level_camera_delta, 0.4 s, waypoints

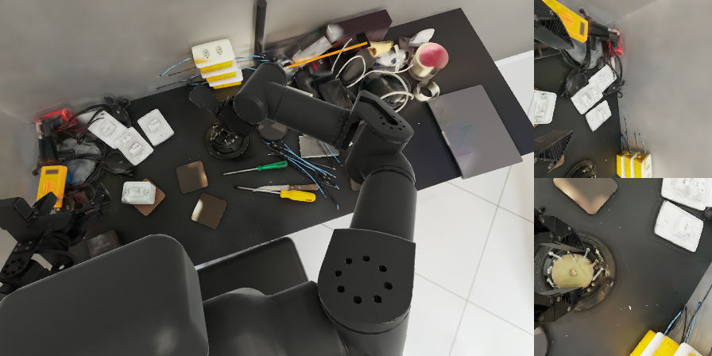R -134 828 364, -30 93 21, 56 0 83, 53. L -435 644 146, -15 55 82, 98 0 18, 108. Camera 887, 0 97 25, 100 0 0

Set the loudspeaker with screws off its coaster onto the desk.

R497504500500500501486
